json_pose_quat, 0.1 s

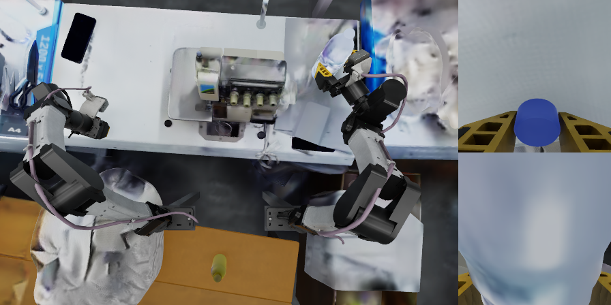R 461 -284 480, 87 47 -16, 48 -88 4, 67. L 298 444 318, -2 -1 -100, -31 -95 1, 29. Camera 161 -9 1166, 7 1 -100, 0 -100 -1
{"right": {"position": [0.461, -0.284, 0.480], "rotation": [0.146, -0.736, -0.199, -0.630], "gripper": 0.067}, "left": {"position": [0.298, 0.444, 0.318], "rotation": [0.005, 0.988, -0.156, -0.010], "gripper": 0.029}}

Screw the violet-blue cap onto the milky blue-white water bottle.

{"right": {"position": [0.429, -0.286, 0.488], "rotation": [0.126, -0.740, -0.220, -0.623], "gripper": 0.026}, "left": {"position": [0.299, 0.444, 0.322], "rotation": [0.004, 0.988, -0.156, -0.008], "gripper": 0.000}}
